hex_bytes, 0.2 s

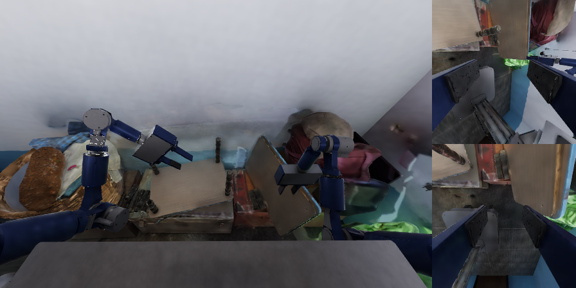R 321 637 323, 0 100 -1, 100 0 1, 52. L -137 478 372, 70 71 1, 71 -70 2, 71. Base. Camera 1012, -1 71 70, 100 1 0

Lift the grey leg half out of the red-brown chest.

8008008008008008006678008008008008008003258788227FE
